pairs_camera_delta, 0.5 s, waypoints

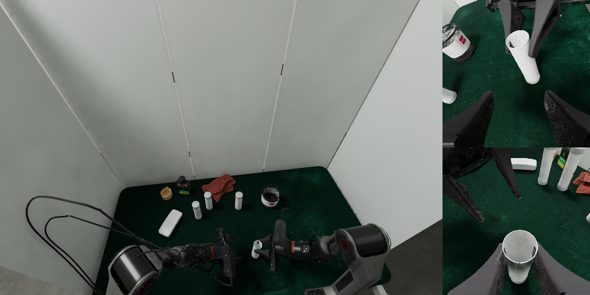R 151 404 821, -83 18 53, 27 -70 66, 31. L 64 408 812, 78 16 61, 16 88 -44, 61. Camera 975, -3 -70 -71

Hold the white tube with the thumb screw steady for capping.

R: position x=+2 y=+3 z=+0 rotation rx=-0.5 ry=+0.0 rz=+0.0 grip=-31 | L: position x=+21 y=+12 z=+18 rotation rx=-9.7 ry=+8.8 rz=-3.8 grip=+1
